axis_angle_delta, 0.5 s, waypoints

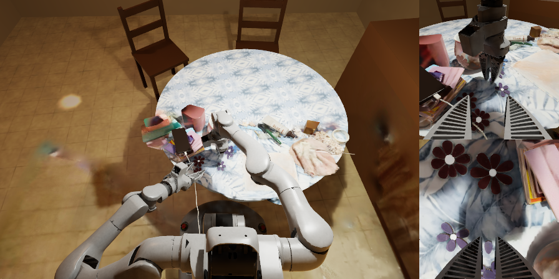R 583 30 16, -2 2 -100, 95 30 -1, 22. L 437 138 143, 67 -47 -58, -57 -82 0, 59. Camera -122 35 1264, 54 3 -84, 2 -100 -3

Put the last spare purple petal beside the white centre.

right position: 0.0 -0.2 0.5; rotation: 0.10 -0.98 0.19 2.7; gripper: 2.3
left position: 0.0 0.0 0.0; rotation: 0.32 0.95 0.04 0.1; gripper: 6.0
